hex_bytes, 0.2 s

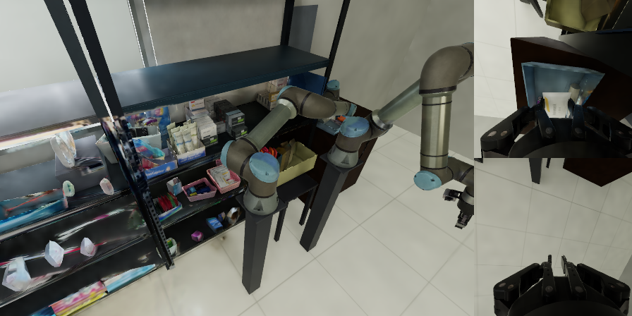R 973 831 569, 30 95 1, 69 -22 69, 24. L 699 801 1445, 34 88 34, -70 0 71, 55. Camera 785, 1 64 77, 100 -1 0

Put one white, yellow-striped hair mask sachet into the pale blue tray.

800800800800800800BA081380582F800800800D39
